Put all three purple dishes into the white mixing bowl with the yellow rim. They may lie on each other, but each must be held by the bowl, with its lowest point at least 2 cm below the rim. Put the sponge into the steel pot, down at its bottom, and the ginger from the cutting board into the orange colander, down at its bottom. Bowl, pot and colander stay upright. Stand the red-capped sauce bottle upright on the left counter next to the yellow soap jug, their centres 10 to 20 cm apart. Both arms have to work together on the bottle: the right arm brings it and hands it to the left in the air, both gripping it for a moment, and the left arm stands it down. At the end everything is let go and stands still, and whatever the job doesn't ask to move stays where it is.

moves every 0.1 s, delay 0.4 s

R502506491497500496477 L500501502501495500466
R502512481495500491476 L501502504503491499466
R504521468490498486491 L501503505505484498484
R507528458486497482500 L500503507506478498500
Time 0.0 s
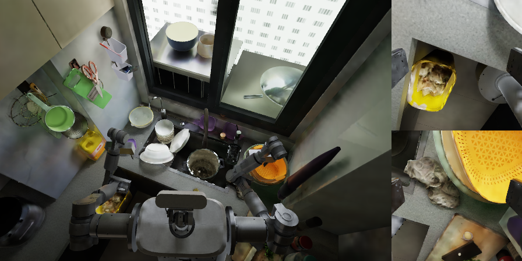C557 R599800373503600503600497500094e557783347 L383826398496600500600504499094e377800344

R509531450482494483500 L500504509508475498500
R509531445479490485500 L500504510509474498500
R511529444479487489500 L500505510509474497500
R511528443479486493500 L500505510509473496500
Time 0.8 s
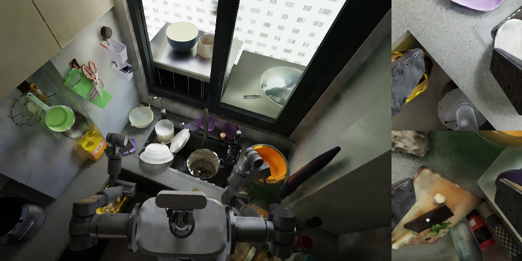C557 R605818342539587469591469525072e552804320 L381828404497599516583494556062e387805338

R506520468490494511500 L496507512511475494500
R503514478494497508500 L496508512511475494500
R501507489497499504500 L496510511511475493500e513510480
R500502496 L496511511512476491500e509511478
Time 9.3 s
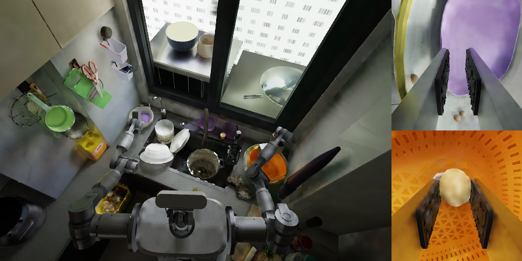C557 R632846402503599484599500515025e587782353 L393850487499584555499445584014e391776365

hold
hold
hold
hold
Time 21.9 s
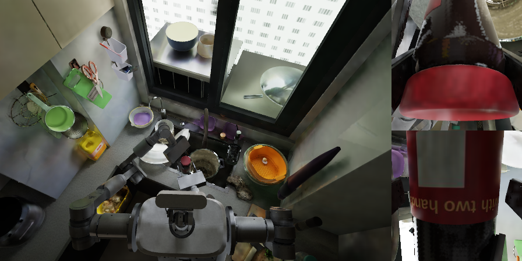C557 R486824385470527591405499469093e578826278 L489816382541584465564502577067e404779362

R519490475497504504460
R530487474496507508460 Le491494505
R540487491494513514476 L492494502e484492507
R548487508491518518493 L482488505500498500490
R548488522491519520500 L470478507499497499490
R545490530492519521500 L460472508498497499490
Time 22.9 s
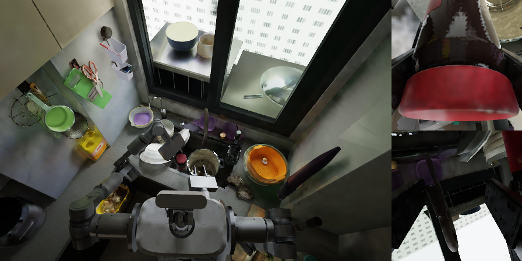C557 R513814383489533594407463502053e575825265 L477807384543583465561502579067e393776365

R537492548491519522500 L439492495499491501490
R536493549491518521500e482489560 L439498492500490500490
R534493550491518521500e491486568 L439506489500489500490e453519471
R535492551491518520500 L440511488500488500490e455521465
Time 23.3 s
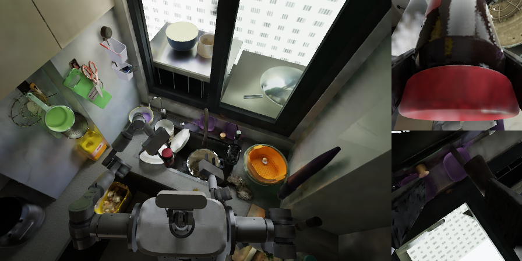C557 R529811398502541591425440528052e566823273 L457797387545583467555504583067e378774365

R532492551491518521500 L441517487500486500490
R531494551491518521500e502472569 L442520486500485499490
R530496552491518521500e513470570 L443522487500484498490
R532497553491518520500 L444524488500482498490
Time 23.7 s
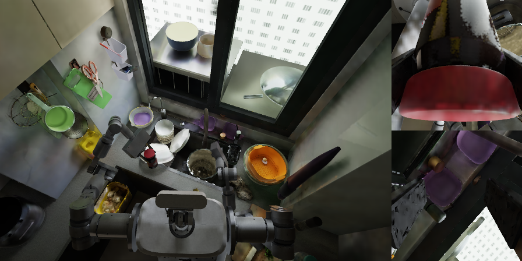C557 R546809419511554583458427554052e558817297 L431797384549583474541503591067e357780356

R529501552490518520500 L444525489500481498490
R527504552490518520500e517457558 L444525490499480498490
R523508547492517518500e523462549 L444524494499478498490e485517444
R522511543493515516500 L443523497499477498490e494517448
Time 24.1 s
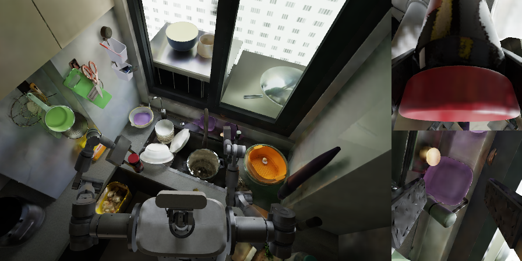C557 R561808443512571570504429571052e559803327 L403807380556582490515502599067e337790333

R514510531495510512500 L443519501499475499490
R510505522497507508500 L442516505499474499490
R505503511498503504500 L442510512499473501490
R501499504 L442505517499473503490
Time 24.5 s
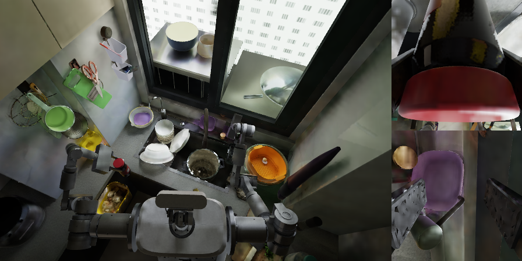C557 R572814462506582557541446573052e565788346 L378817378559580508483503598067e328796310

L448498521499476504490e504502502
L454494522499478504490e505501511
L468494518500484503490
Re506503499 L479496513501490502490
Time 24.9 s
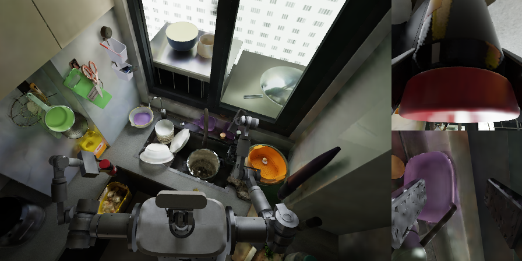C557 R574815467503583555549451572052e568781352 L356822382552581527449504586067e327800298

Re506503499 L491497508501496501490
L499497504
L502498502
L502498502
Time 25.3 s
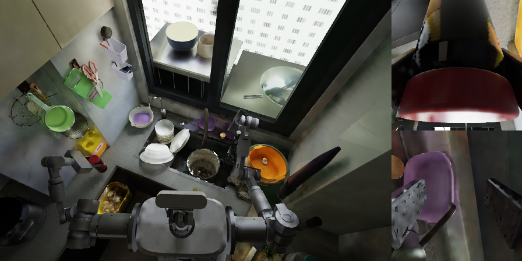C557 R574815468503583555549451572052e569781353 L338822390537585539426501567067e328800299

L502498503
L502498503
L501498501
L501499501
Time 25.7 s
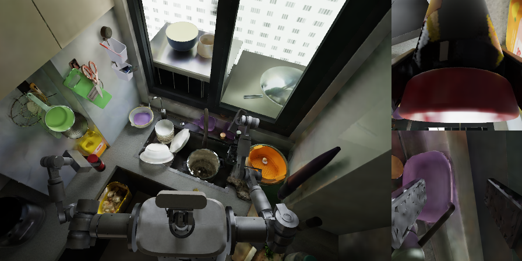C557 R575815468503583555549451572052e570781353 L337822390536585539425501566067e327800299

hold
hold
hold
hold
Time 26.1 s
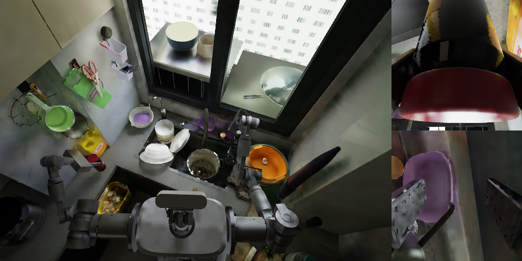C557 R575815468503583555549451572052e570781353 L337821391536584539426501567067e327800299

R503510504500499501468 L500508500
R505520508500498501468 L500517500
R507526509500498501486 L500519499
R507527511500498501500 L500518499
R505522510 L500514500e510508500
R503516508500499500500 L501510500e509507502
R501513508 L501508500
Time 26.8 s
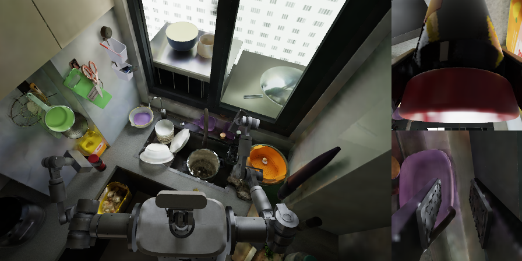C557 R576820470501583555548451573024e572782353 L337825391536584540425501566067e329801298

R500513508 L500508500
R500507505500500500479 L500505500500500500524
R500501502500500500479 L500501500500500500524
L500500500500500500510
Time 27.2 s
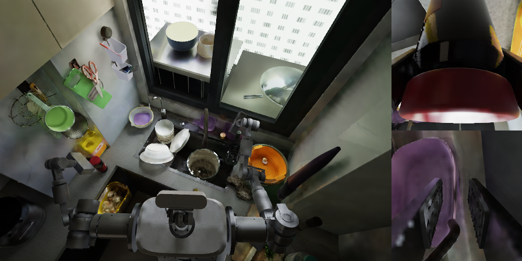C557 R577829474500583555547452574022e575782353 L337831390536584539425501567067e332803297

hold
hold
hold
hold
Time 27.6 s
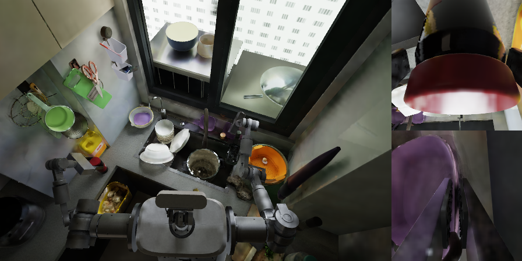C557 R577832475499584555547452574005e576781354 L337832391536584540425501566091e332804297

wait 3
R498499499503504502496 L497490496
R496498499506509503496 L494479493
R488495501510509500496 L494468490
R479492501513507496496 L496462487
R472483501513501493496 L514461488504509498470e497494512
R469475502511497492496 L531462490507518496470e502497516
R468459499507494495495 L542473497510523495487
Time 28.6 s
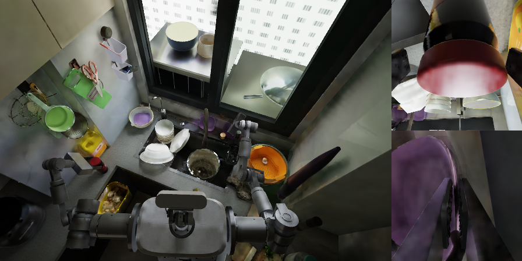C557 R577831475503580560554448567005e573785351 L336826389536584540425501567091e330802297

R478451495503493496500 L546484502512526495500
R486448485497495502500 L550492505513526496500
R489447476492496506500e503481517 L553495507515526497500
R494475461487499515498e508490512 L556498509516526498500e525512520
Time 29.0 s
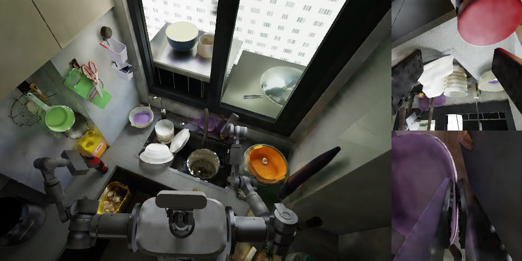C557 R564819476510567573546432556004e563789345 L346809384549579538442497582063e330800302

R500503448483503521498 L557499510516526499500e528511524
R499521442481510519498 L560499511516526500500
R494526441481514515498 L561499512516525502500
R488530441482517511498 L562499511515525503500
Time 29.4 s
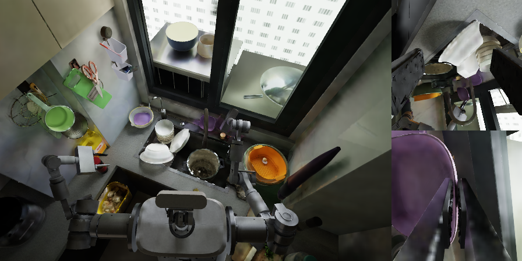C557 R560801468501573568548440564003e561786347 L365807385565569531473482595061e334802306

R486531442484520508498e487516480 L562498510515526504500
R481530443486522507498e486520474 L563496509516526505500e530498535
R479530445488523506498 L564494508515526506500e534496538
R472527446491524508498 L564492506514526506500
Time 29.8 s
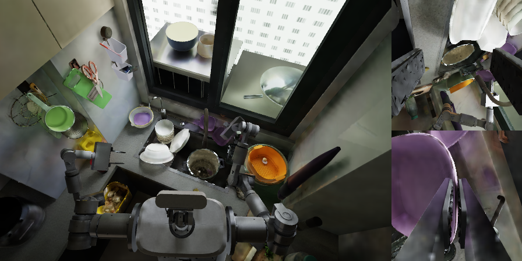C557 R558810444489587548571473565003e559788344 L391807389574564520511459591061e345805316

R468524446493524509498 L563491504514526506500
R462518447495523512498e479520454 L564492502514526507500
R457512448498523516498e482520449 L564492500514526508500
R455502453500520520498 L563494498514526507500
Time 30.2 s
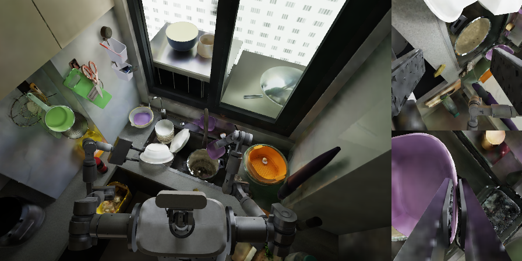C557 R548823418492594534594495534003e549796330 L421805392574567503551441563061e359803332

R450493456501518523498 L562496497515526507500
R454485464501514523498e503517463 L556502496515523507500e543486522
R459481471501510523498e506514469 L551507495514520506500e540491514
R471485481501507517498 L538507496510514504500
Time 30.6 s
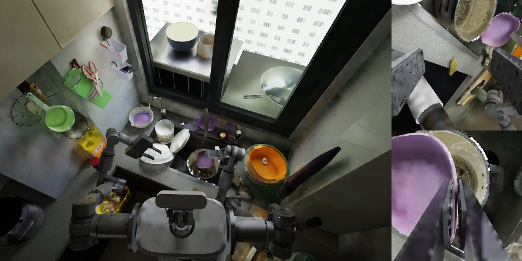C557 R531828397482592534598519500003e540803312 L448803391565575490575438525061e374796347

R480490486501504511498 L525505498508510502500
R490495493500502505498e504504493 L511503499504505501500
R498499498e507504501 L503501499
hold
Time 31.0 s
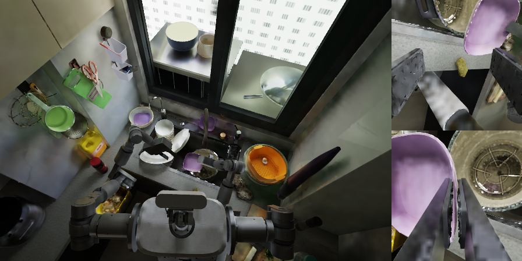C557 R514821386461582542586549484003e538808298 L469805388556582488582443489061e387792354

hold
hold
L505507502505501499463
L510514503509503498463
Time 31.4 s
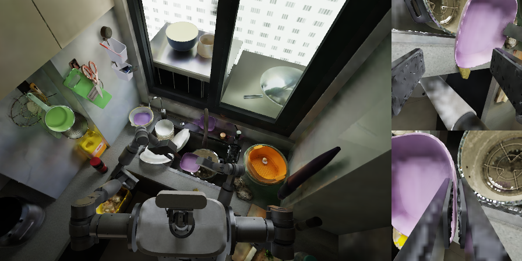C557 R511820384458580544583553483003e538809295 L471806388554583488581444483061e390791354

L513520502512504498482
L515523503513504498500
L513521502509503498500
L511517501505501499500
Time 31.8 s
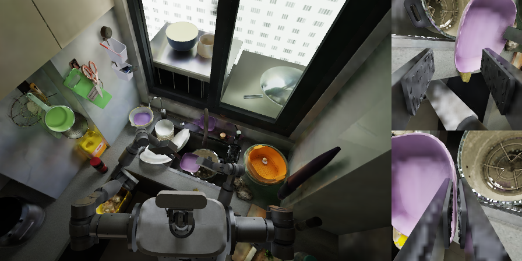C557 R511820384458580543583553483003e538809295 L473808389555583492581444480036e390793353

L510514501
L509513500
L505508500500500500474
L502503500500500500474
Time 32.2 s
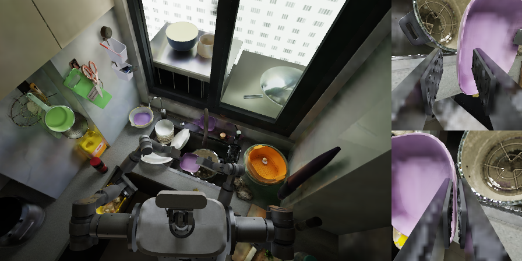C557 R511820384458580543583553483003e538809295 L478816390558582502578446468026e389799347

L500500500500500500493
hold
hold
hold
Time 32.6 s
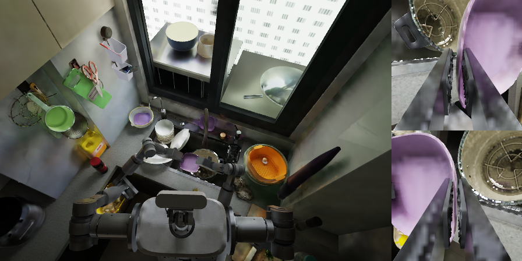C557 R511820384458580543583553483003e538809295 L481820390558582503577446466006e390801345

hold
hold
hold
hold
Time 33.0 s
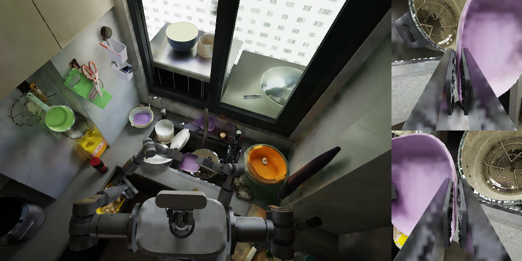C557 R511820384458580543583553483003e538809295 L481821390558582503577447466004e390801345

R499500499500500500524
R500500500500500500524
R500500500500500500511
hold
hold
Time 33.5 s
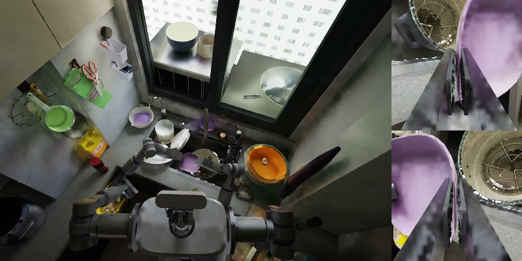C557 R511819384458580543583553483016e538809295 L481821390558582503578446468004e390801345

hold
R505492496
R509484491
R520479500503499499523e524507523 L492501508500496499497
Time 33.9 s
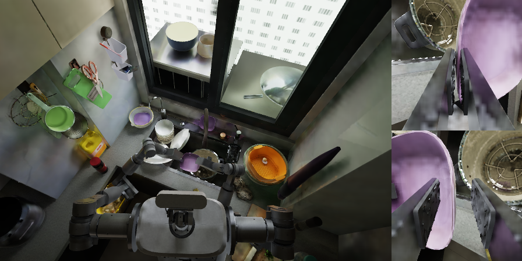C557 R511819384458580543583553483027e538809295 L481821390558582503578446467004e390801345

R530477511507498497523e537510533 L484501516499491498497
R538488530511498493507 L471502528499484497497
R539498544513497492500 L463503538499479497497
R536505550513499493500e545512515 L457504543498477497497
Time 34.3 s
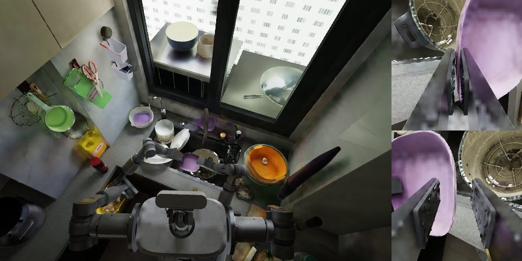C557 R514814382458579544584553485043e542809299 L480820391558581504578446468004e389802344

R532508552513501494500e543511509 L455504546498476496497
R528513554513500493500 L453504547498475497497
R524515555512500494500 L454504546497475497497
R520517555511500495500 L454503546497476497497e504500500
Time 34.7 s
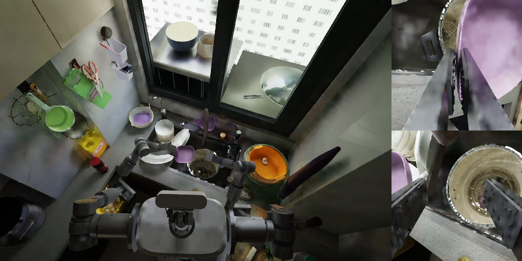C557 R529811396464575555588547495050e555813307 L469821404559579517581442489004e385804341

R517517556510500495500 L454503547497476498497e507498503
R513518556510499495500 L455502546497475498497
R510519556510498496500 L455501546497476498497
R507520556509498497500 L454501547497476498497
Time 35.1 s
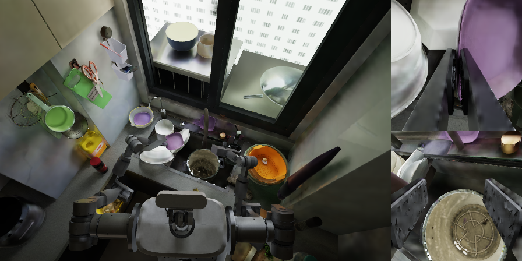C557 R542817422471566569593538502050e570816310 L447823427552578537575439524004e381805339

R505520557508499497500e500490521 L454500547497475498497
R502518552507500498500e495488522 L454502546497475498497
R499516546506500499500 L454502546497475498497
R500512533504500499500 L454505546497474498497
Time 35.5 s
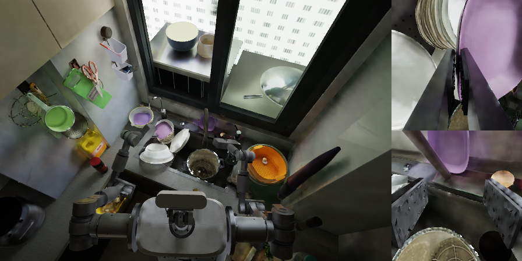C557 R546824443473558577594532509050e575815314 L430825445540578548561439550004e383802342

R500507522502500499500 L455507546497474498497
R500503511 L461513542496475498497
R500500503 L466517538496476498497
L477515526498483499497
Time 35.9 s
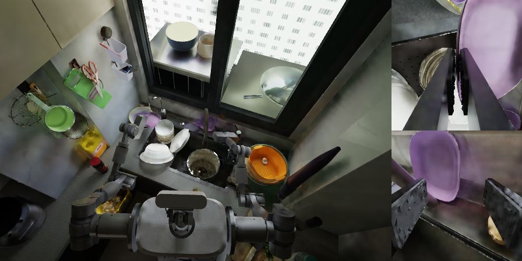C557 R548833465475552582595527512050e576811323 L408827468519580556531441574004e387793351

L486510518499489500497
L493506509499494500497
L498499503
hold
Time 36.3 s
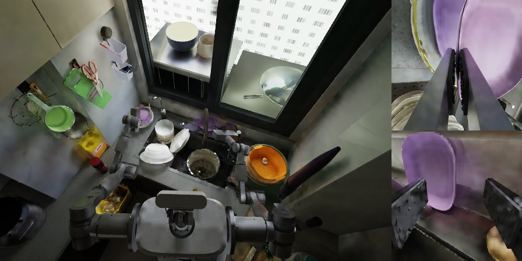C557 R548833468475551582596527512050e577809325 L394834483502583556503444583004e390782360

hold
hold
hold
R496507508500500500470 L500508501
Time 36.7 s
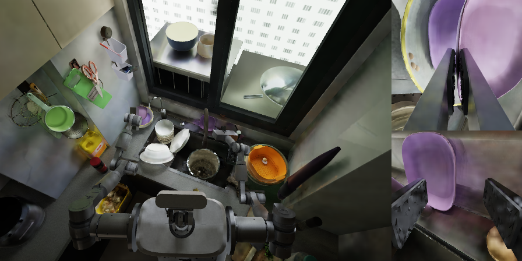C557 R548833468475551582596527512050e577809326 L393835485499584555499445584004e391778363

R493515515500499499470 L500516502
R492516519499499499487 L500523503
R491517520499499499500 L500526503
R492513518 L499521502
R494509514 L500515502
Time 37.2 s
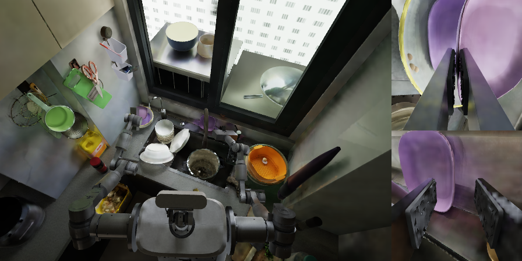C557 R547836470475551582596526513029e577808327 L393837486499584555499445584004e391778363

R495507513 L500513501
R495507513 L500512500
R497503507500500500479 L500506500500500500514
R499499502500500500479 L500501500500500500510
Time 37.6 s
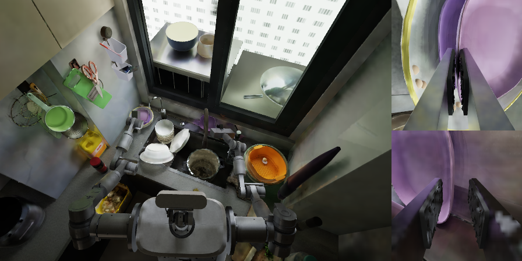C557 R544843478475553581596525513022e576802335 L393848486499584555498445584004e391778364

hold
hold
hold
hold
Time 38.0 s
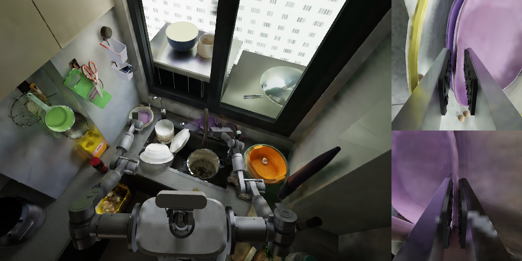C557 R543845481475552581596525513003e576800338 L393851487499584555499445584015e391777364

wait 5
R501491502504500500498 L500490496
R501481503508500499498 L501480491
R502476503510500499498 L501472487
R502475502511500499498 L500468484
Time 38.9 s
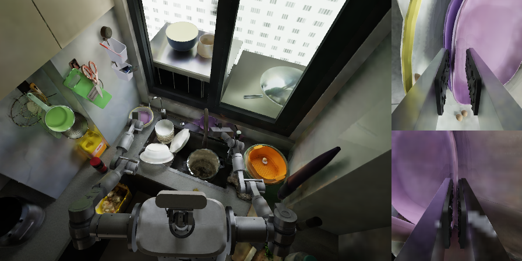C557 R543845481475552581596525513003e576800337 L393851486499584555499445584014e391778363

R506467501512500499498 L500459483
R510460500512500499498 L500452482
R516451497513500498498 L508449476500506500540
R520444494514500498498 L515450470500511500540
